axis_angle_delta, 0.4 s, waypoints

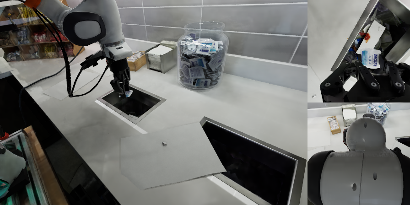R 484 -83 58, -2 -1 -100, 83 55 -2, 45. Camera 224 -575 404, 51 61 -61, 71 -70 -11

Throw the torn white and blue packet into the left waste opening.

position: 1.5 1.6 -1.1; rotation: 0.32 -0.29 0.90 2.3; gripper: 0.6
